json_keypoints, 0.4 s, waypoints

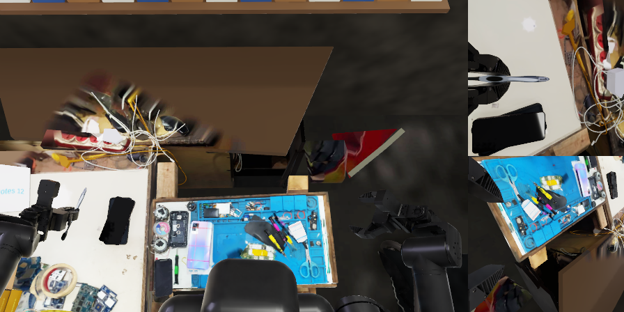R 349 -362 156, 28 58 -77, 90 -43 0, 94. L 380 554 92, 41 -12 -90, -26 -96 0, 10. Camera 51 28 1289, 41 -1 -91, -1 -100 1
{"right": {"points": [315.9, -432.0, 248.0, 297.5, -337.6, 156.2, 400.6, -387.2, 155.8]}, "left": {"points": [330.1, 567.8, 200.4, 375.8, 539.6, 92.0, 383.7, 568.3, 92.0]}}

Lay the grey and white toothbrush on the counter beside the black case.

{"right": {"points": [315.8, -431.8, 248.1, 297.6, -337.6, 156.1, 400.6, -387.2, 155.9]}, "left": {"points": [327.6, 568.6, 140.1, 373.3, 545.3, 31.1, 378.5, 564.6, 31.0]}}
